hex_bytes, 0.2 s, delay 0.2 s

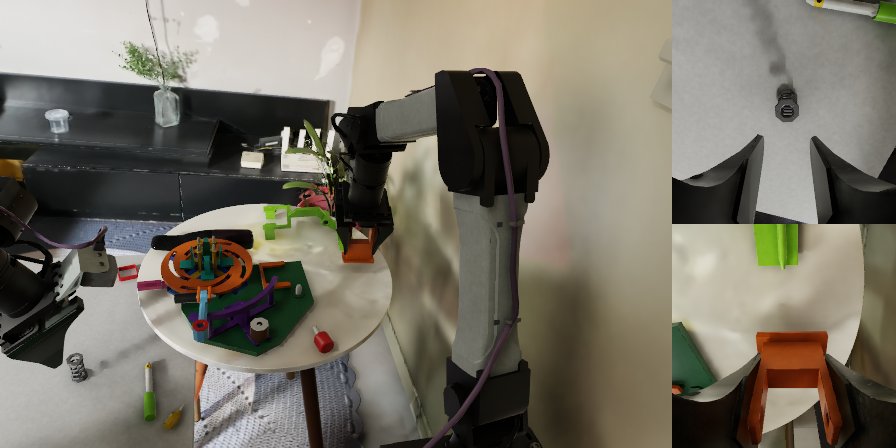R 97 504 703, 0 96 26, 100 -2 8, 46. L -329 535 448, 43 87 24, 47 1 -88, 38. Camera 560, 6 55 83, 99 -11 0

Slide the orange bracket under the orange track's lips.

7F078C7FC8A0807658FD78008008008008008008E7
